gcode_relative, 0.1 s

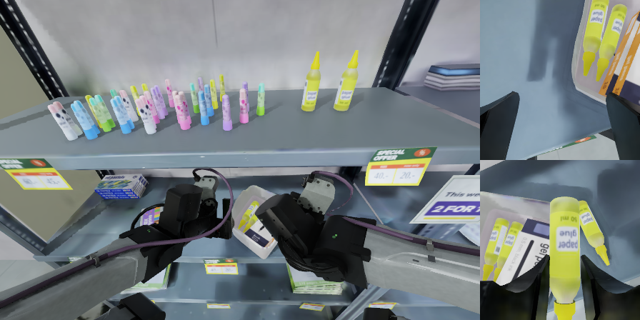R 244 -112 148, 90 -25 -35, -31 -94 -15, 29. L 263 111 97, 81 -30 -50, -26 -95 15, 85. Camera -84 10 557, 82 7 -57, 6 -100 -3

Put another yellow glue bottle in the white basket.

T1 G91 G1 X0.6 Y10.6 Z-1.9 A0.0 B0.6 C-0.1 S17.6
T2 G91 G1 X2.9 Y13.3 Z-0.7 A0.4 B-1.0 C2.1 S87.0
